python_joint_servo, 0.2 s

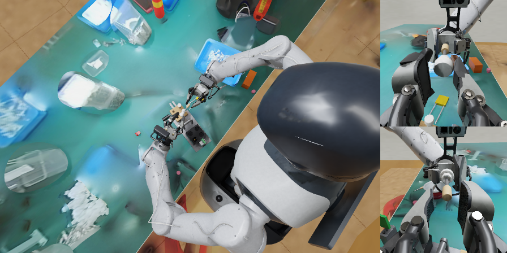R joints -16 -56 -27 -62 -51 -38 -73, 400 -32 249, -6 98 20, 100 6 0, 28. L joints 46 -58 -18 -61 71 -42 66, 396 38 244, 10 -95 30, -99 -10 2, 22. Camera 215 203 1179, 12 -16 -98, -77 -63 1
right.servo_j([-0.272, -0.976, -0.470, -1.084, -0.898, -0.672, -1.267])
right.gripper.move(0.028)
left.servo_j([0.798, -1.012, -0.315, -1.057, 1.238, -0.725, 1.156])
left.gripper.move(0.022)

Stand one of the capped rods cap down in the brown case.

right.servo_j([-0.293, -0.971, -0.432, -1.092, -0.904, -0.673, -1.241])
right.gripper.move(0.000)
left.gripper.move(0.009)
